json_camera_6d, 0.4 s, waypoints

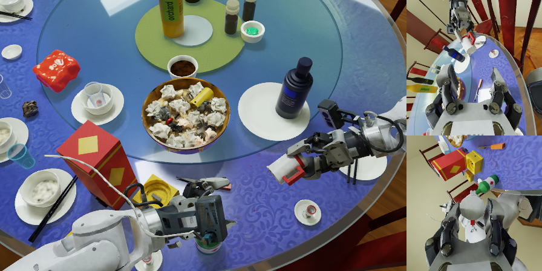R 200 55 700, -81 30 50, 55 69 48, 52. L 49 126 621, 87 -20 45, 21 98 4, 78. Camera 900, 0 -52 -85
{"right": {"position": [0.200, 0.055, 0.700], "rotation": [0.194, -0.662, 0.724, 0.547, 0.685, 0.480], "gripper": 0.052}, "left": {"position": [0.049, 0.126, 0.621], "rotation": [0.445, -0.056, -0.894, 0.208, 0.977, 0.042], "gripper": 0.078}}

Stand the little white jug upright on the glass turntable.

{"right": {"position": [0.179, 0.067, 0.661], "rotation": [0.244, -0.511, 0.825, 0.418, 0.823, 0.386], "gripper": 0.012}, "left": {"position": [0.055, 0.121, 0.614], "rotation": [0.295, 0.050, -0.954, 0.208, 0.971, 0.115], "gripper": 0.078}}
